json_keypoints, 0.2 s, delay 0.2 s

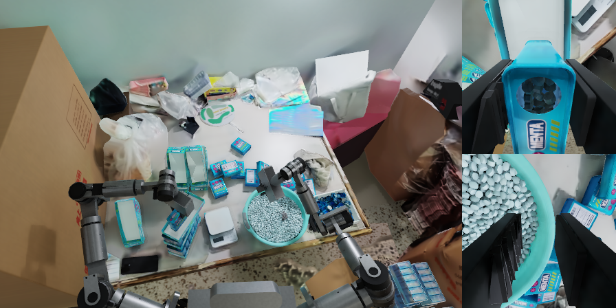R 499 -144 213, 26 17 -95, 89 33 30, 25. L 359 225 311, -1 0 -100, -57 -82 0, 34. Camera -106 41 1398, 57 -3 -82, -3 -100 1
{"right": {"points": [468.2, -164.3, 326.6, 479.0, -151.2, 205.7, 519.5, -136.2, 219.4]}, "left": {"points": [359.5, 224.4, 431.5, 343.7, 202.6, 311.5, 374.1, 246.8, 311.4]}}

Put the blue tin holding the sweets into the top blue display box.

{"right": {"points": [468.2, -164.2, 326.6, 479.3, -151.0, 205.8, 519.1, -136.2, 219.3]}, "left": {"points": [358.9, 225.2, 409.4, 344.7, 205.8, 289.4, 372.0, 245.4, 289.4]}}
